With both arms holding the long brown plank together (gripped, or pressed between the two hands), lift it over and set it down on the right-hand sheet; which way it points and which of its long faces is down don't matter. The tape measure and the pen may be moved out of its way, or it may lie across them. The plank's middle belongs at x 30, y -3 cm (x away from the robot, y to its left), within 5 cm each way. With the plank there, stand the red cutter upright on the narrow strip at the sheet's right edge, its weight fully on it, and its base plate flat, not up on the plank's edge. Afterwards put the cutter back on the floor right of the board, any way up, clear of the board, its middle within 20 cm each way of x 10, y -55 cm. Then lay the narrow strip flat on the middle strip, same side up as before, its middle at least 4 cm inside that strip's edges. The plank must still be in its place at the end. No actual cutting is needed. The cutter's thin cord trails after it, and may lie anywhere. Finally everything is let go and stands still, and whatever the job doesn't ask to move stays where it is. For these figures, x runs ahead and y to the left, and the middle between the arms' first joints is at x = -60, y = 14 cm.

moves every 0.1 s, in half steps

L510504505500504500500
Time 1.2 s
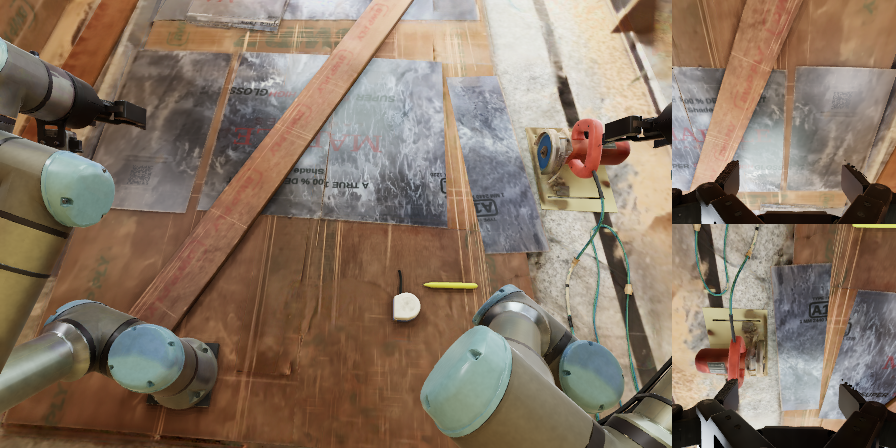C561 R630647372500589545400498504088 L402644384503588548400499507088

L543516522496512501500
L590538542494526502500
L643560556491538505500
L689580555489550506500
L733600541486560509500
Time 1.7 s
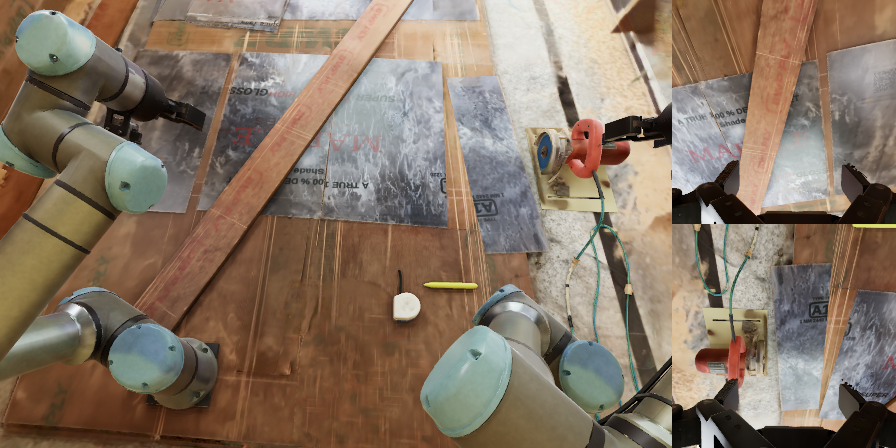C561 R630647372500589545400498504088 L430655394512591541406498534088

L764620514486570509500
L785636477487574511500
L685590472492548507500
L686600445490550509500
L706620409491558511500
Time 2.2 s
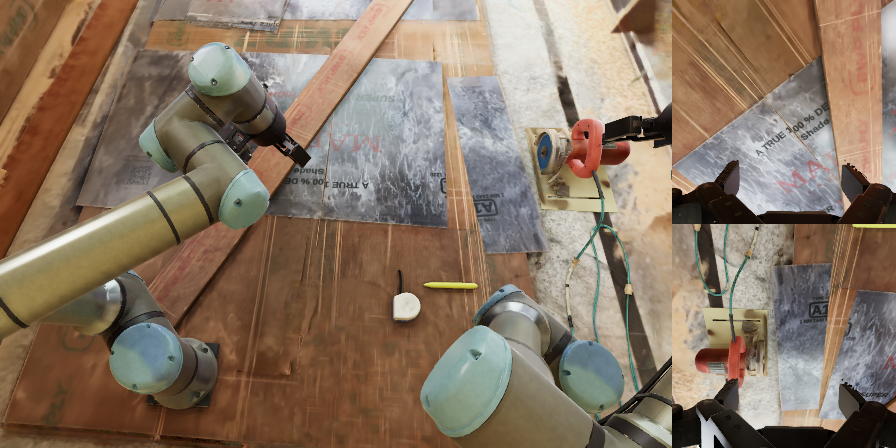C561 R630647372500589545400498504088 L482680388521595524432497573088

L680608415491552511500
L660606392492550509500
L663620362493556511500
L642606375494548508500
L611600371495544510500
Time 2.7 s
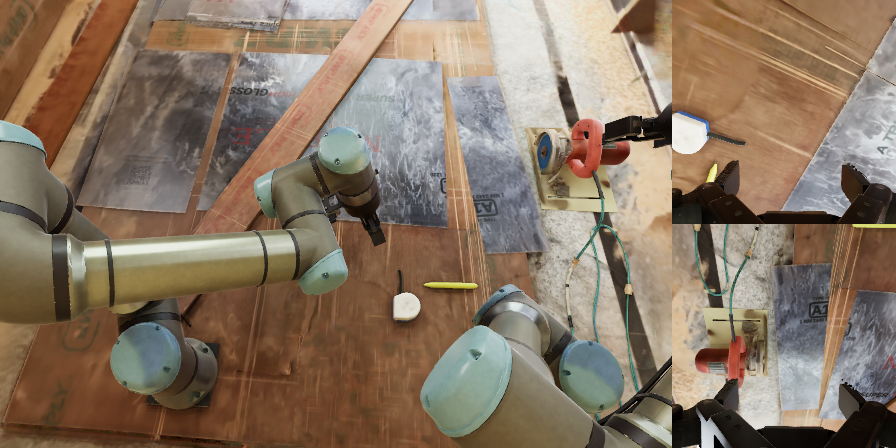C561 R630647372500589545400498504088 L519706362520597510467497594088

L601606353495546510500
L617636305494560513500
L576610336495548510500
L546584373496536508500
L524552420497522505500
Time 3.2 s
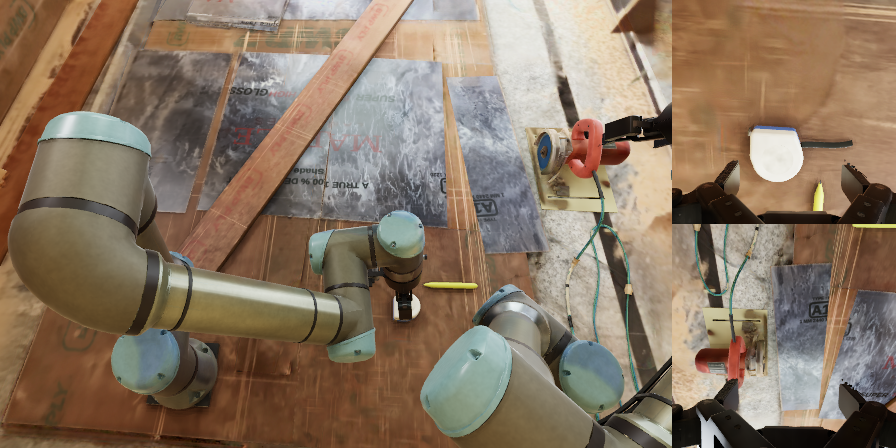C561 R630647372500589545400498504088 L537729327514599500503500600088

L510524465499510503500
L504506492
hold
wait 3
L504532501
L509590503
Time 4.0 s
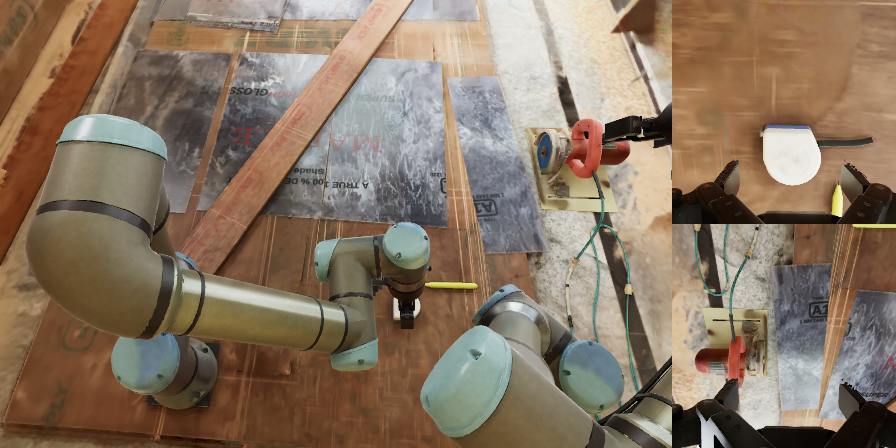C561 R630647372500589545400498504088 L539734325514599499506500600088

L508616504
L501576502
L498522501
hold
hold
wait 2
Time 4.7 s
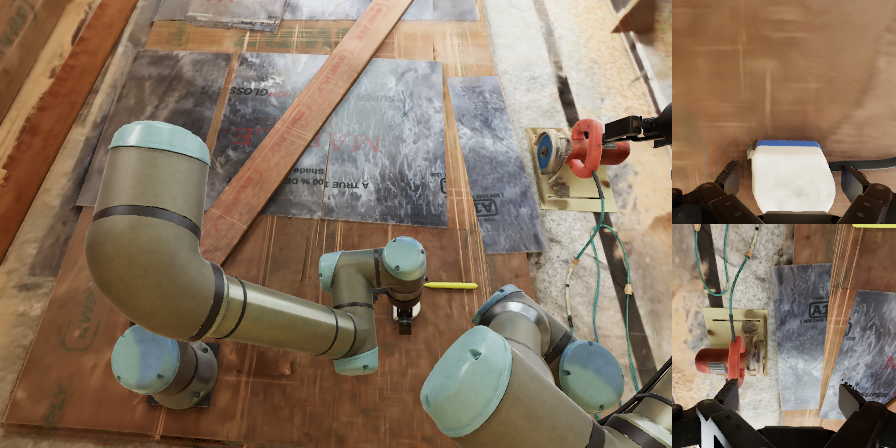C561 R630647372500589545400498504088 L540746325513599499506500600088

L500500500500498500460
L498500501500498500460
L498500501500500500460
L500500500500500500460
L500500500500500500460
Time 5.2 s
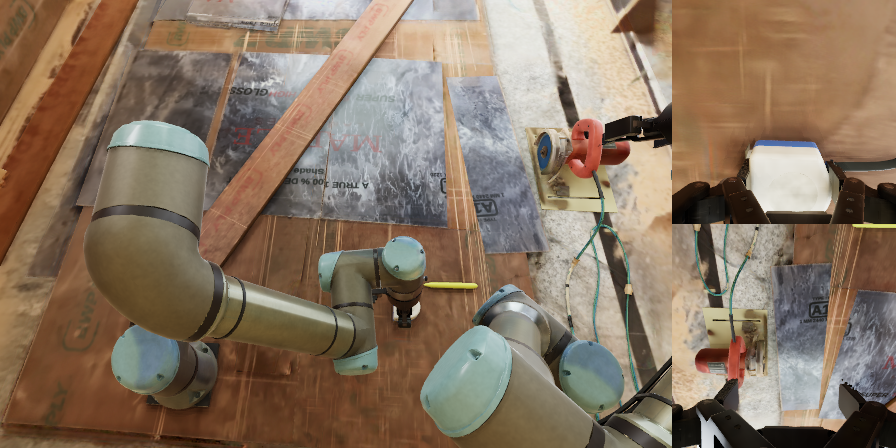C561 R630647372500589545400498504088 L539746325513599499505500600063

L500500500500500500460
L500490500500500500460
L500480500
L502470499
L503468501
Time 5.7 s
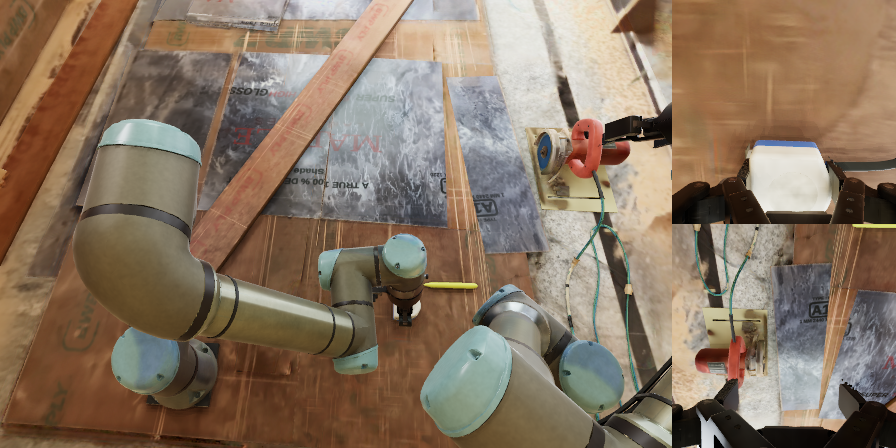C561 R630647372500589545400498504088 L539743325513599499505500600063

L503466501
L500464500
L500464500
L502466499
L502478499
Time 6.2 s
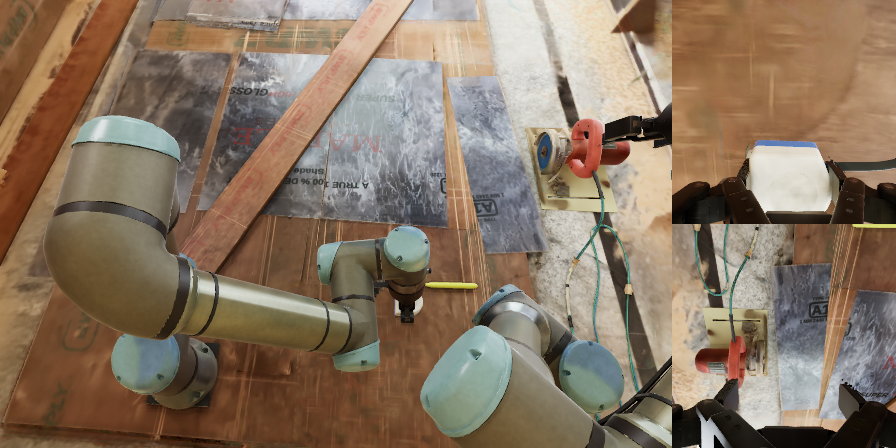C561 R630647372500589545400498504088 L539736325513599499505500600063

L502490499
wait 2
L498500507500496500490
L489500531500486500490
L475502565500470500490
L457502599501454502490
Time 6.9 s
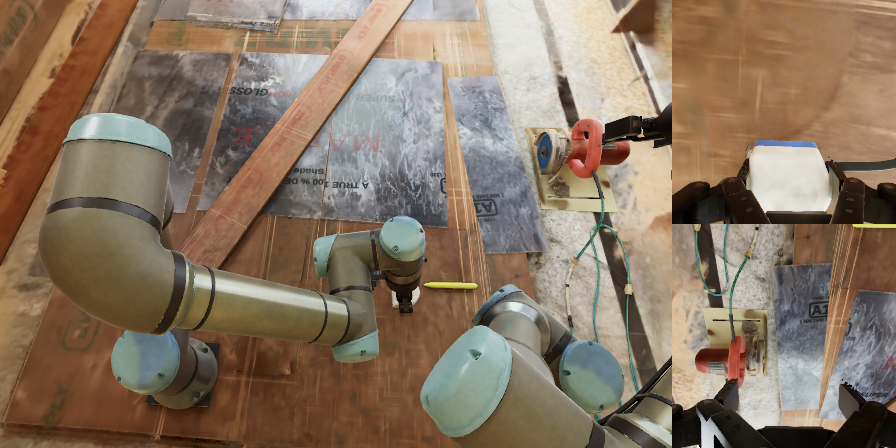C561 R630647372500589545400498504088 L537735332513599501493500600063

L438504626499438503490
L416504648499424503490
L393504662499412503490
L373504669499404503490
L350504670499398503490
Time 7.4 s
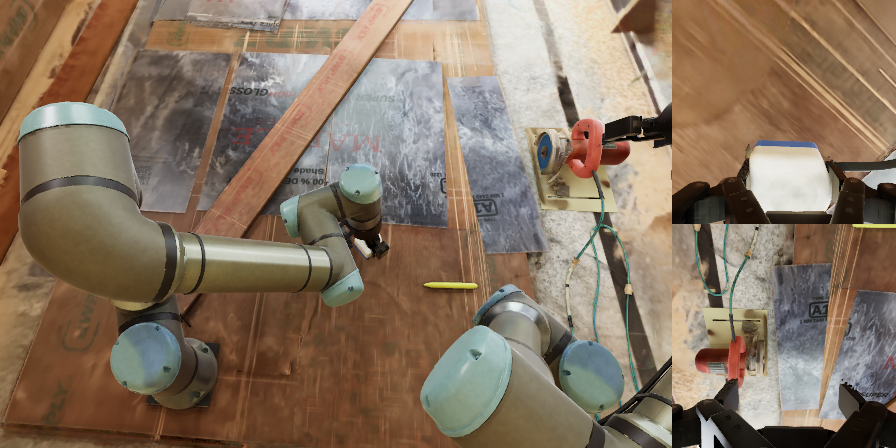C561 R630647372500589545400498504088 L514736367509599507434501575063

L328506667499392503490
L309504654499388503490
L295504639499386503490
L286504617501388502490
L282504598503390501490
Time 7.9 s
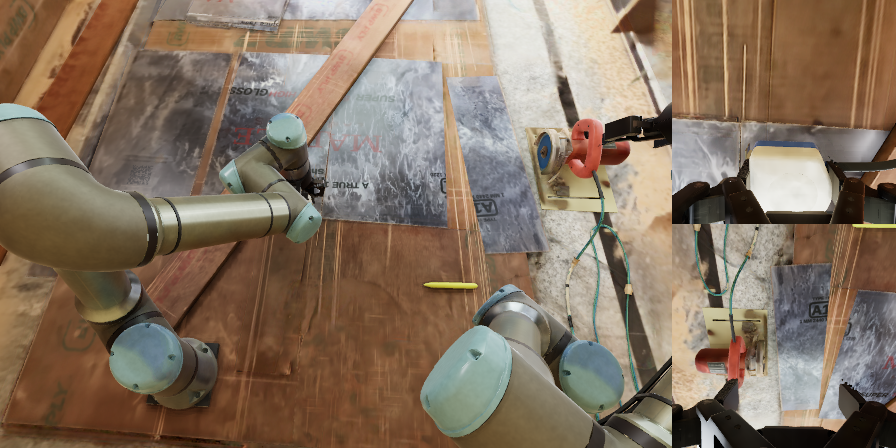C561 R630647372500589545400498504088 L469737400499599510400499495063

L282504574503394501490
L292504554503400501490
L305504535503406501490
L323502519503416501490
L346502507503428501490
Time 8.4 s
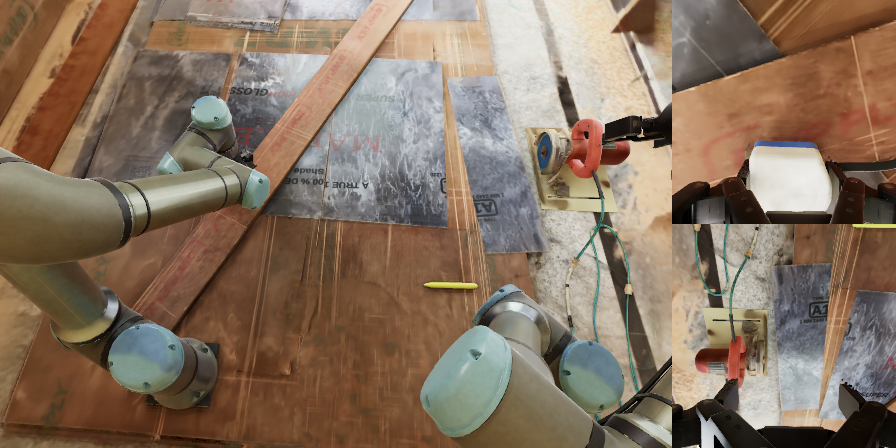C561 R630647372500589545400498504088 L425738410491599508431500428063

L375502499503442501490
L408502497503456501490
L444500495501474502490
L476500497501488502490
L493500498
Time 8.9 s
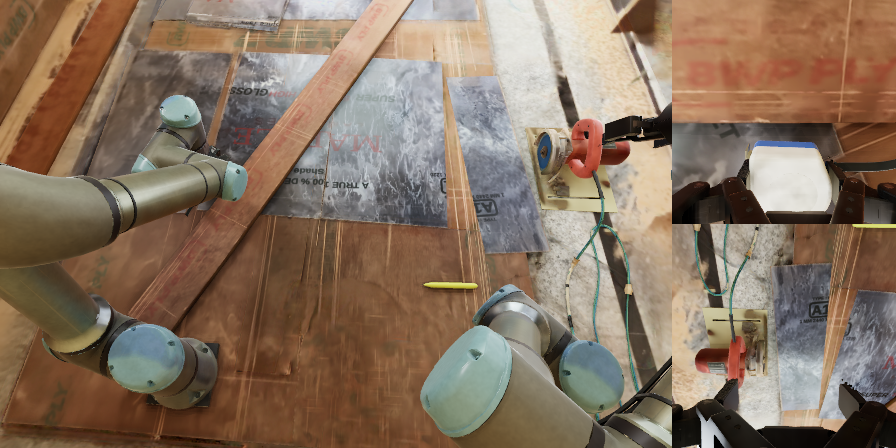C561 R630647372500589545400498504088 L409738410488599507452500412063

hold
hold
hold
L503516501
L507546502
L509558501
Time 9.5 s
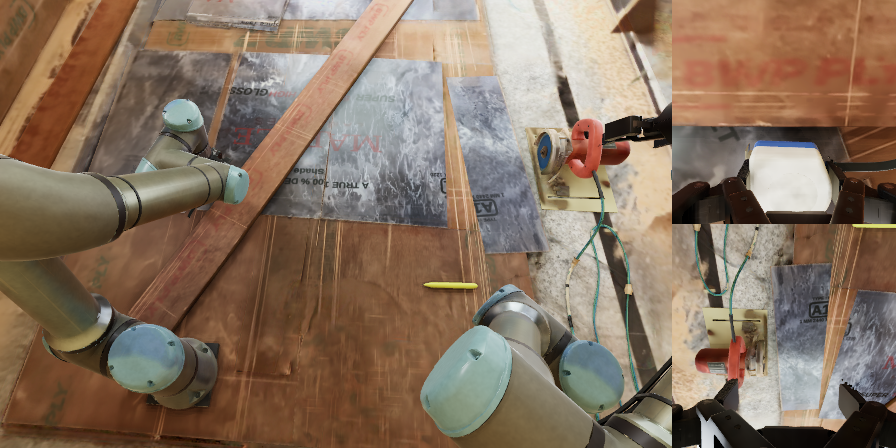C561 R630647372500589545400498504088 L409742410488599507452500412063

L506540500
L502512499
hold
hold
hold
L502500499500500500525
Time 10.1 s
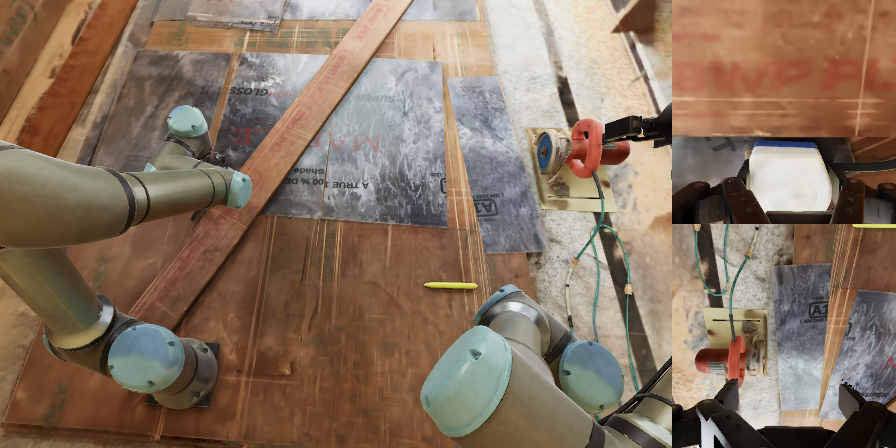C561 R630647372500589545400498504088 L410745410487599507452500412063

L502500499500500500525
L500500500500500500525
L500500500500500500520
L500492500500500500507
L500482500
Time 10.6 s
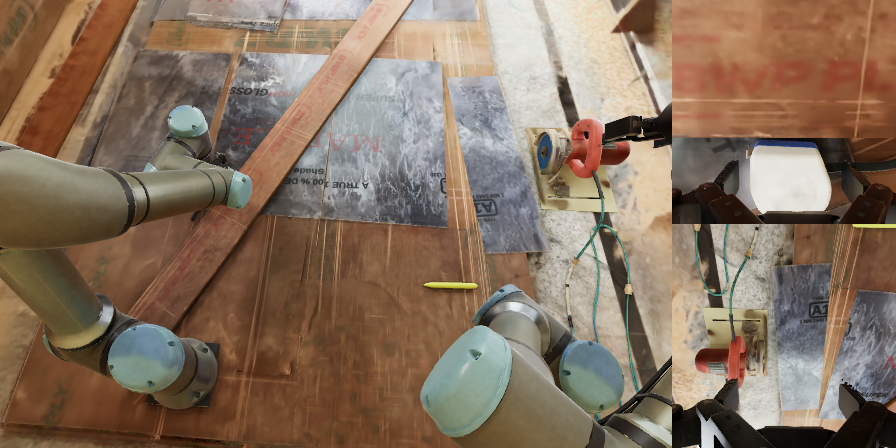C561 R630647372500589545400498504088 L410745410487599507452500412088

L500472500
L501468502
L501466502
L501466502
L501466502
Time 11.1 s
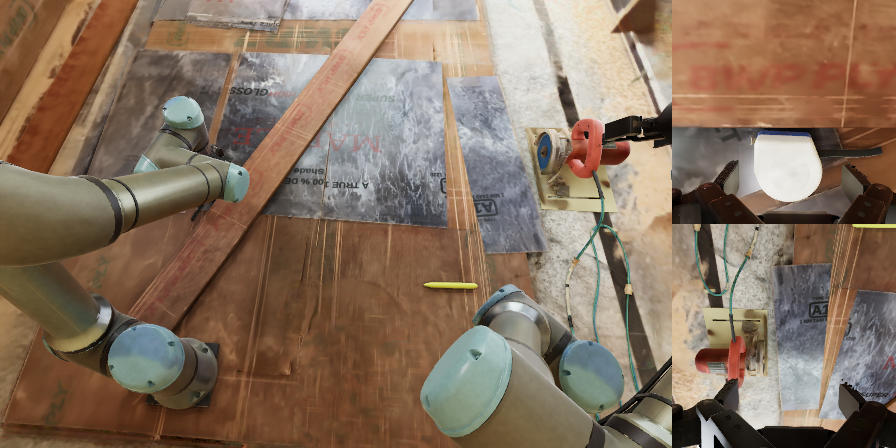C561 R630647372500589545400498504088 L410738410487599507452500412088

L501466502
L501478502
L501490502
hold
hold
L500500500499502498500
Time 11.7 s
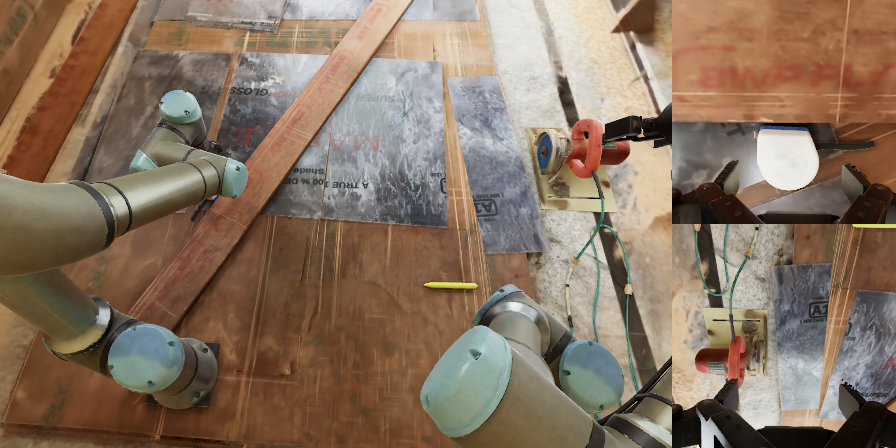C561 R630647372500589545400498504088 L410734410488599507452500412088

L499500496497506499500
L497502492497512497500
L496504487494518496500
L495506478494522494500
L495506472491528492500
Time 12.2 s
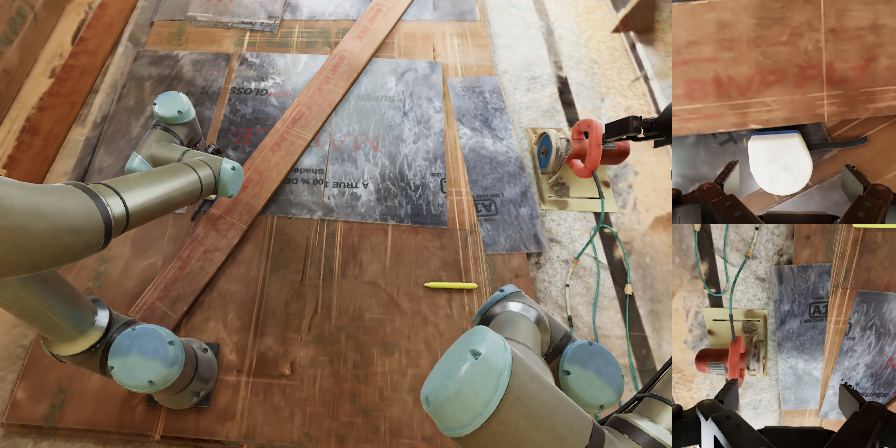C561 R630647372500589545400498504088 L409735407492600505441499419088

L494508468492532490500
L493508466492538488500
L494508464493540485500
L496504461493544485500
L497504459494546483500
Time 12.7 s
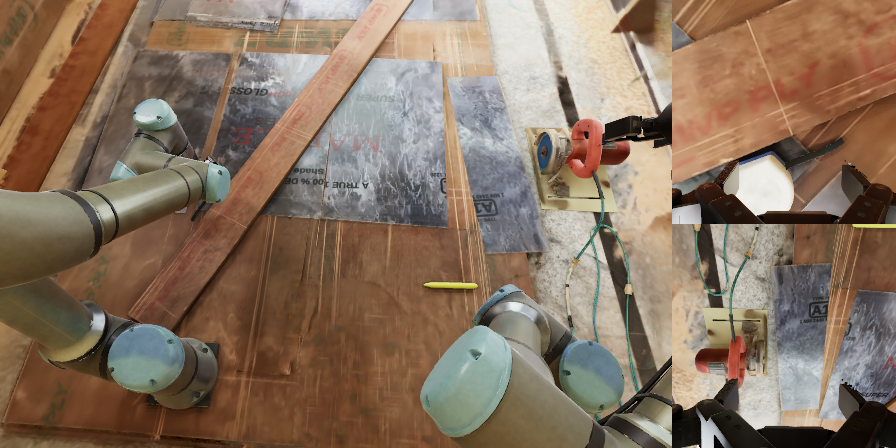C561 R630647372500589545400498504088 L408736400503600500419502441088

L497504459496548482500
L499504458498548482500
L501502458502550480500
L503500457504550480500
L503500457505550477500
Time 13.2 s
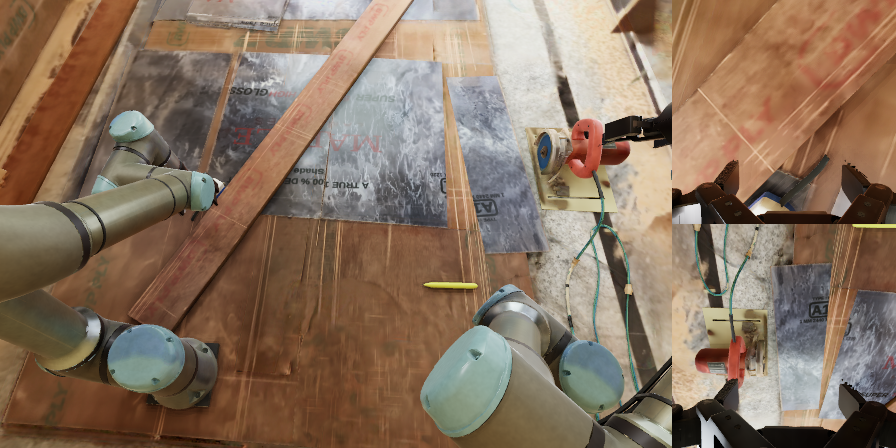C561 R630647372500589545400498504088 L408737390517598496404516477088

L504498461508548479500
L504496463510548478500
L505494465510546480500
L506494466512542479500
L506494466513540481500
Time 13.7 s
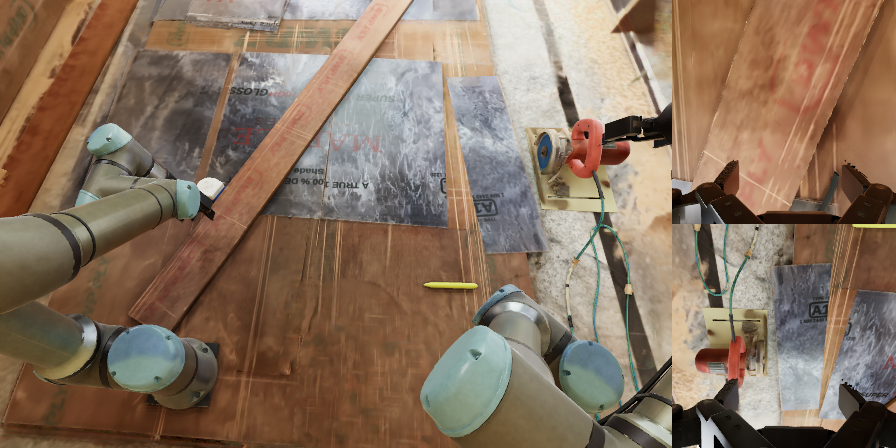C561 R630647372500589545400498504088 L409736382532595495406532514088

L505494471513536483500
L504494475514532485500
L505494477512528485500
L504494482511524488500
L503494484510520491500
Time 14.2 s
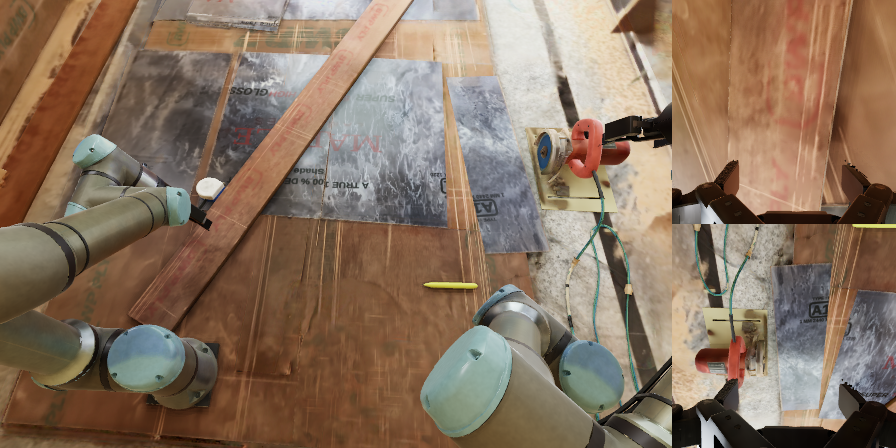C561 R630647372500589545400498504088 L411734377541591495417540539088

L503498489508514493500
L502498493505508496500
L501500496
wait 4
R499500503
R492502513500496500500
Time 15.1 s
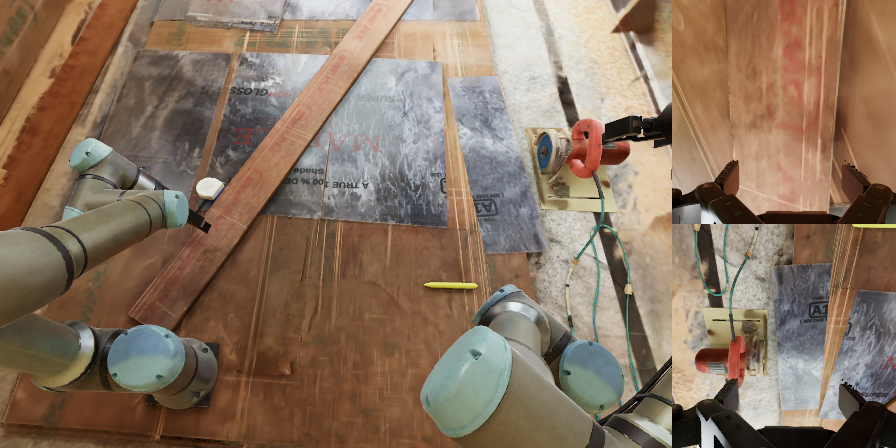C561 R629647372500589545400498504088 L411734376543590496420540544088

R485504530498492501500
R472508549496486501500
R461510566496482501500
R444516580496478501500
R425522592496474501500
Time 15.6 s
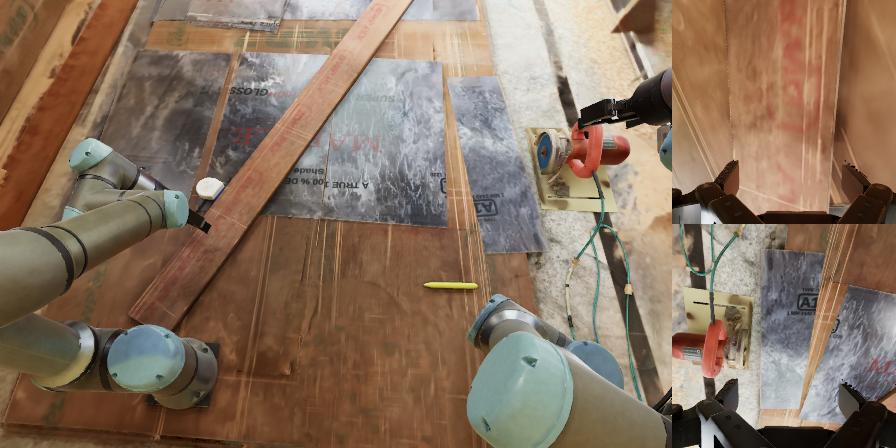C561 R620650386493590542400497491088 L411734376543590496420540544088

R402532604494472500500
R376542610494468500500
R346554612493466498500
R316566607494464500500
R285578596495464497500
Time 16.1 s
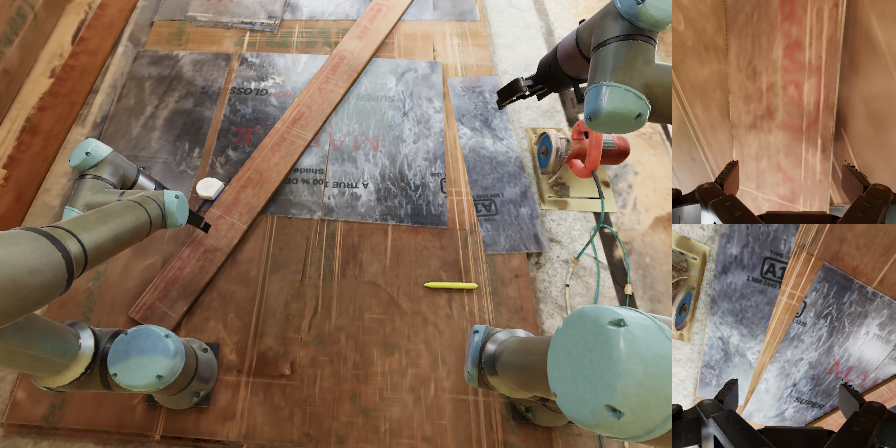C561 R587662411483592534406496465088 L411734376543590496420540544088

R258592578495464497500
R232602551494462496500
R215614523495462497500
R203622489497462497500
R309582483499476498500
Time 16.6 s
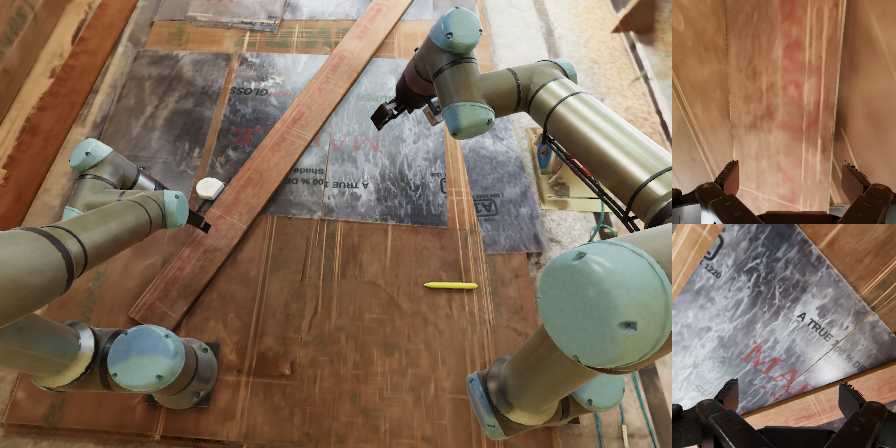C561 R525686418477594525420497440088 L411734376543590496420540544088

R310584460499478496500
R286600434499474496500
R310590436499478496500
R328588420499478498500
R318598396499478498500
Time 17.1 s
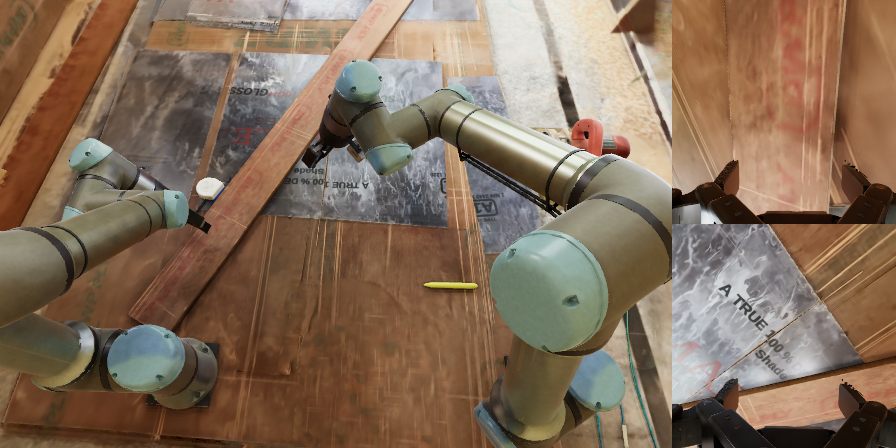C561 R484705404475595521432498427088 L411734376543590496420540544088

R338588404499480498500
R362582400501482497500
R360588384501480497500
R326616338501474497500
R363600354499480498500
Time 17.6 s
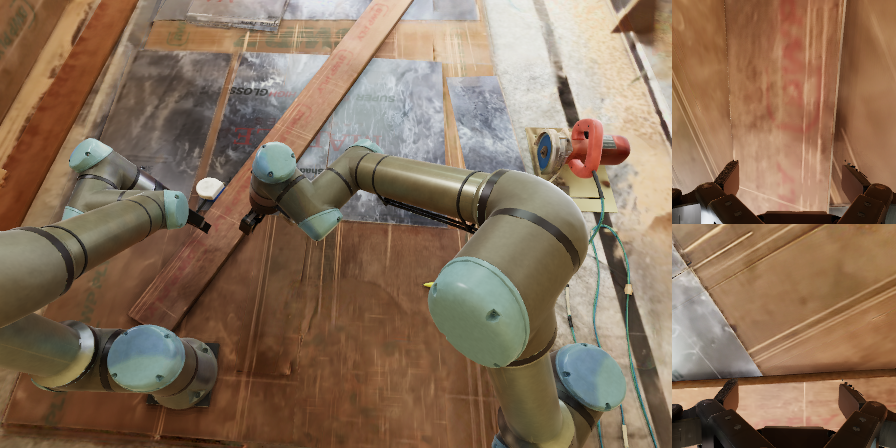C561 R448728375473595517446499416088 L411734376543590496420540544088

R395582375499484498500
R426560404499488498500
R457538440502494499500
R481516475
R496504495
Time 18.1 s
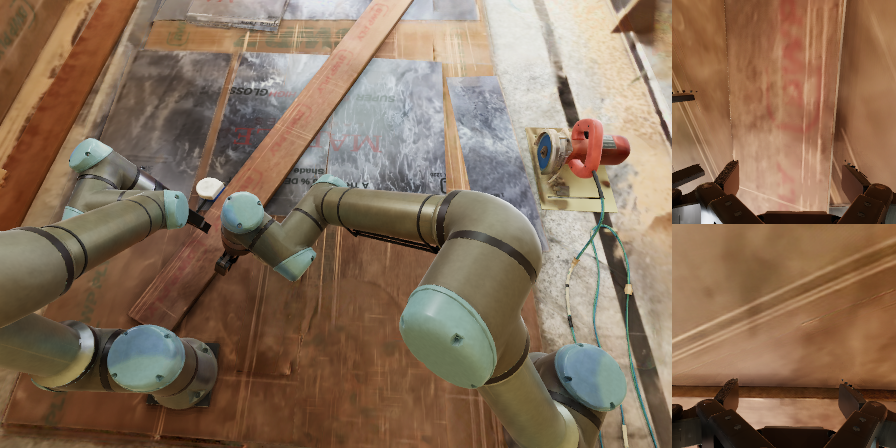C561 R435738358473595515451500413088 L411734376543590496420540544088

hold
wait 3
R496512501 L501508496
R494520502 L499516490
R492518503 L499518490
R494516502 L501518496
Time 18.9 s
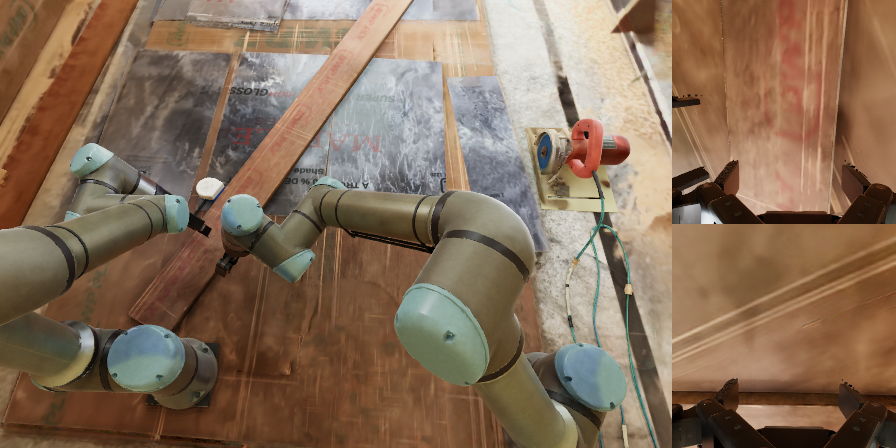C561 R434741359473595515451500413088 L411736375543590496420540544088

R494516502 L502518499
R496520501 L504520499
R496512501 L502512499
R496510501 L504512499
R496512501 L504512499
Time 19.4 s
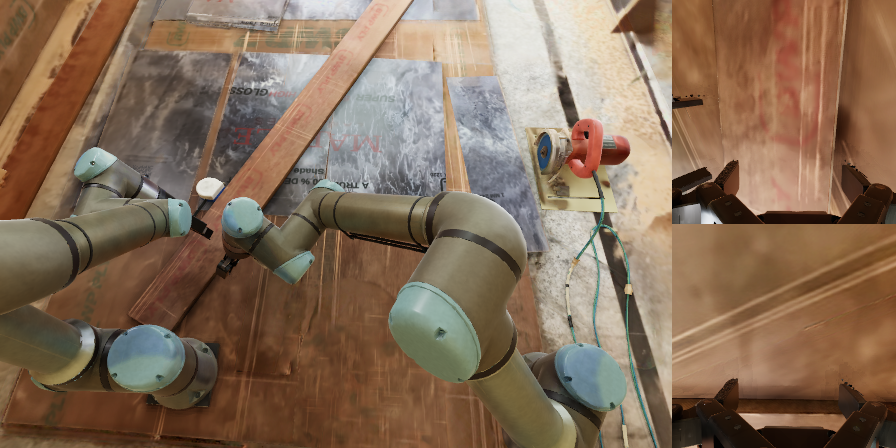C561 R434744359473595515451500413088 L411740374543590496420540544088

R494512502 L504514499
R496512501 L504512499
R496510501 L504512499
R496510501 L506510498
R494508502 L506508498
